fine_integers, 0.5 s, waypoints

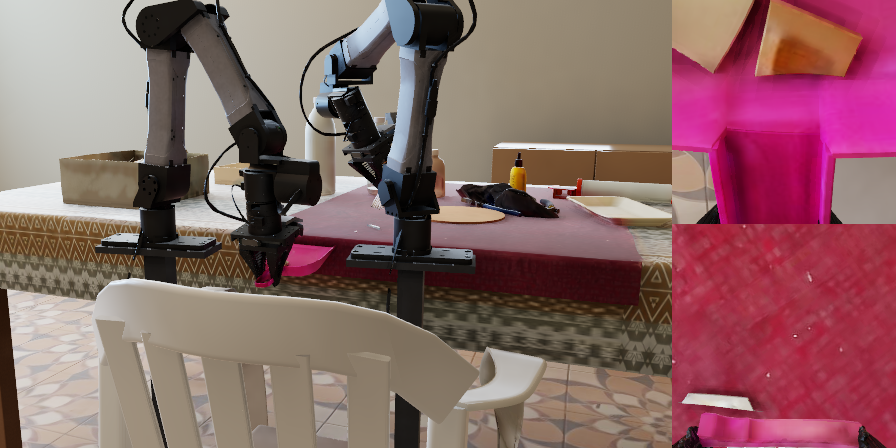R 213 -153 100, 27 -36 -89, -72 -69 7, 49. L -26 14 -44, 14 -1 -99, -15 -99 -2, 26. Camera -1063 -323 261, 96 20 -19, 21 -98 0
21309,-15307,9997,26258,-10927,5797,4896,-2566,1401,-4435,-31202,2370,-2242,2636

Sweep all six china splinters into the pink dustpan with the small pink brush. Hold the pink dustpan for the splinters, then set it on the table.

20501,-13813,4905,25853,-12008,5723,743,-1334,1216,-4048,-31165,2359,-3212,0
